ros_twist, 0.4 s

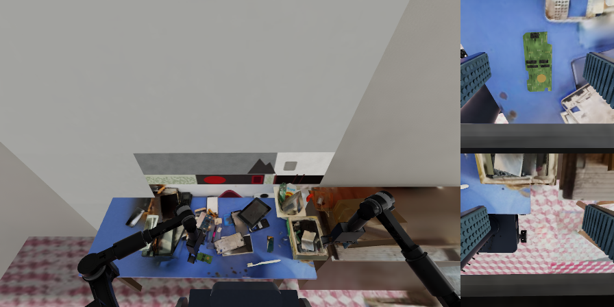R 322 -433 255, 0 2 -100, 2 -100 -2, 84. L 357 220 71, 1 2 -100, 94 -34 0, 84. Camera -53 25 1278, 69 2 -72, 1 -100 -2

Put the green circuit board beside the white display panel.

right_twist: {linear: {x: 0.000, y: 0.000, z: 0.000}, angular: {x: 0.00, y: 0.00, z: 0.00}}
right_gripper: {position: 0.084}
left_twist: {linear: {x: -0.008, y: -0.029, z: -0.015}, angular: {x: -0.03, y: 0.01, z: 0.09}}
left_gripper: {position: 0.084}
